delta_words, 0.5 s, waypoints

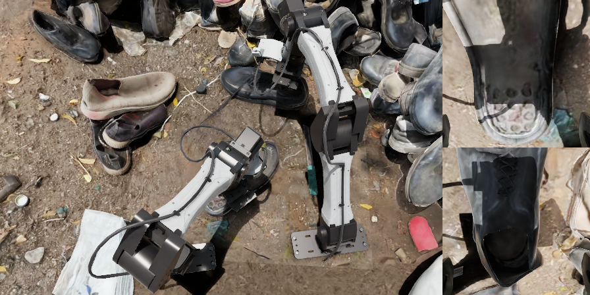R 180 942 549, -3 100 6, 28 -5 96, 98. L 16 983 233, 1 100 2, 60 1 -80, 98. Camera 1063, 0 94 33, 100 0 0

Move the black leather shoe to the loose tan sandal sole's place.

R right 1 down 2 near 8 tipnear 2 ccw 1 tipright 1 L left 4 down 2 near 6 tipnear 2 cw 1 tipleft 1
